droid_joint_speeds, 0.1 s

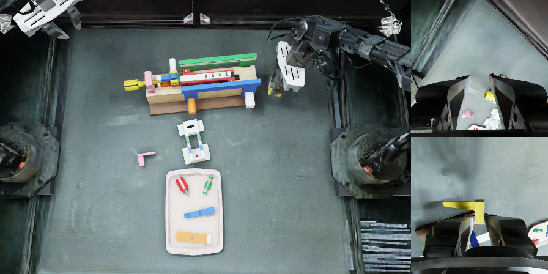R joints -52 7 29 25 65 117, 189 -212 79, -34 20 -92, -94 -1 35, 13. L joints 58 -9 14 0 80 -70, 273 294 229, 8 -6 -99, 61 -79 10, 25. Camera -180 -17 993, 25 -1 -97, 1 -100 1

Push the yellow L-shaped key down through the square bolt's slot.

[-0.22, -0.22, 0.16, 0.58, 0.15, 0.03, 1.00, 0.00, 0.00, 0.00, 0.00, 0.00, 0.00, 0.58]
